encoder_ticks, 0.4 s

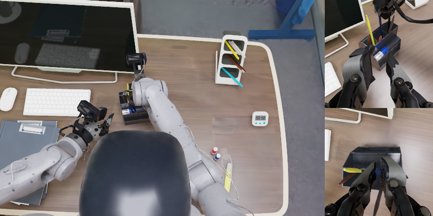R joints -41 -102 59 -71 -80 26 76, 563 59 200, 53 23 -82, 20 -97 -14, 6. L joints 63 -16 -37 -132 29 21 -6, 410 153 261, 78 -50 -38, -55 -84 -1, 16. Camera 52 -50 1263, 36 1 -93, 3 -100 0
1583,885,2719,1239,1136,2341,2913,6,2765,1866,1623,548,2378,2291,1976,16

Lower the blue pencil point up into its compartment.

1587,894,2707,1236,1152,2349,2908,0,2765,1866,1623,548,2378,2291,1976,16
